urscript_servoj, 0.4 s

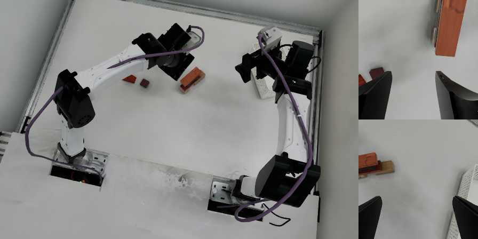R joints -5 88 72 -22 -41 -26, 423 -229 234, 62 61 -48, 69 -72 -2, 86. L joints -38 117 107 -52 -6 -7, 381 21 147, 41 -21 -89, -49 -87 -2, 51. Camera -31 -84 998, 26 5 -96, 21 -98 0
servoj([-0.0886, 1.5375, 1.2649, -0.3816, -0.7085, -0.4596]) # right
rq_move(1) # right
servoj([-0.6675, 2.0493, 1.8631, -0.9067, -0.0975, -0.1191]) # left
rq_move(105) # left

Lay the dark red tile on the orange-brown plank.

rq_move(0) # right
servoj([-0.5579, 1.8143, 1.5306, -0.7285, -0.1015, -0.1361]) # left
rq_move(103) # left
